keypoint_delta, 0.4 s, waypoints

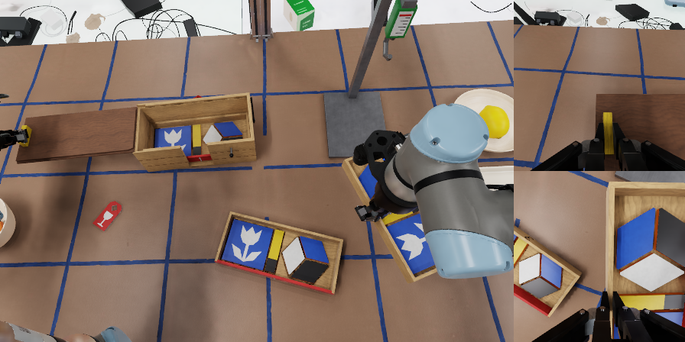R 213 656 198, 0 100 -1, 93 0 37, 7. L -603 663 413, -6 77 63, 99 0 10, 13. Camera 798, -4 91 42, 100 5 0

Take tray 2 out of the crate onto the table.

R507557497505500505493500499 L500500500488500499513500501
